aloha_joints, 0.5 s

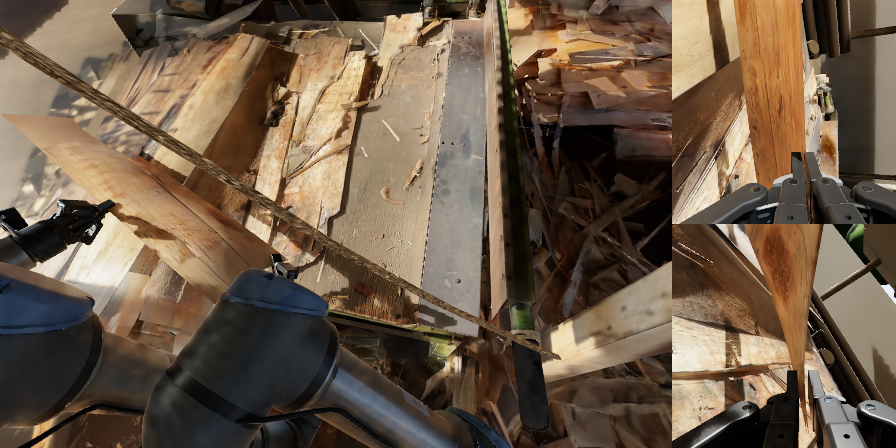R joints -17 -136 -137 88 51 -55, 430 174 173, 82 57 -6, 35 -41 84, 8. L joints -10 -93 -116 -85 21 31, 445 564 291, 90 -31 -32, 27 -20 94, 4. Camera 161 -121 861, 48 22 -85, 23 -97 -12
[-0.172, -1.628, -2.031, -1.489, 0.365, 0.547, 0.04, -0.293, -2.371, -2.390, 1.537, 0.897, -0.966, 0.10]

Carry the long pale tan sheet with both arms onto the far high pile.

[-0.109, -1.647, -2.073, -1.519, 0.330, 0.620, 0.00, -0.351, -2.422, -2.328, 1.567, 1.025, -1.039, 0.00]
